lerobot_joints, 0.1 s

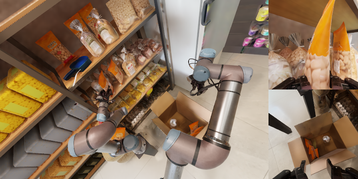R joints 107 -50 33 -59 -87 44, 606 83 1002, -24 -3 -97, 43 89 -13, 50. L joints 150 -92 141 -231 -106 180, 192 718 1079, 72 70 2, 70 -72 0, 42. Camera 165 -101 1802, 18 60 -78, 67 -65 -35
{"right_j1.pos": 107.2, "right_j2.pos": -50.2, "right_j3.pos": 33.3, "right_j4.pos": -59.2, "right_j5.pos": -86.8, "right_j6.pos": 44.3, "right_grip.pos": 57, "left_j1.pos": 150.3, "left_j2.pos": -91.9, "left_j3.pos": 141.4, "left_j4.pos": -231.4, "left_j5.pos": -106.2, "left_j6.pos": 180.2, "left_grip.pos": 48}

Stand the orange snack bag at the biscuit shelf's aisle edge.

{"right_j1.pos": 107.2, "right_j2.pos": -50.2, "right_j3.pos": 33.3, "right_j4.pos": -59.2, "right_j5.pos": -86.8, "right_j6.pos": 44.3, "right_grip.pos": 57, "left_j1.pos": 151.1, "left_j2.pos": -90.3, "left_j3.pos": 140.8, "left_j4.pos": -232.6, "left_j5.pos": -107.0, "left_j6.pos": 180.1, "left_grip.pos": 48}
